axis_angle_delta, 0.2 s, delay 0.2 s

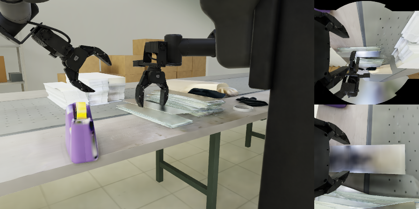R 358 44 28, 0 10 -100, 2 -100 -10, 101. L 395 226 155, 0 -80 -60, 0 -60 80, 108. Camera -399 581 254, 78 -58 -22, -59 -80 0

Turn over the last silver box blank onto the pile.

right position: 0.0 0.1 -2.2; rotation: -1.00 -0.02 0.03 5.7; gripper: 9.0
left position: -0.1 0.3 -0.2; rotation: 1.00 -0.03 0.01 1.8; gripper: 10.8
